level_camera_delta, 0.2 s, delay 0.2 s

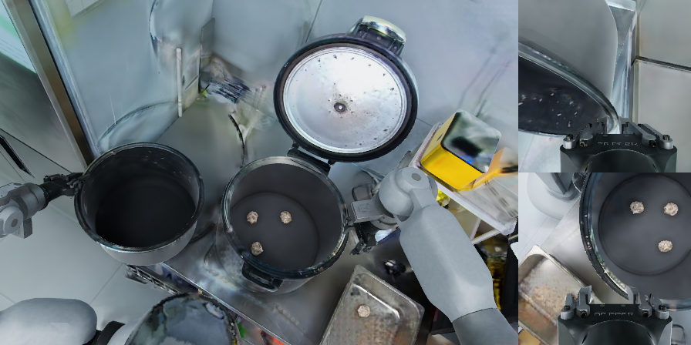R 411 841 307, 1 100 -2, -18 2 98, 55. L -344 974 511, 32 61 72, -94 12 32, 18. Camera 1196, 16 85 51, 98 -19 0

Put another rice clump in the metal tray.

R395544540497465510501 L499502499499500500482
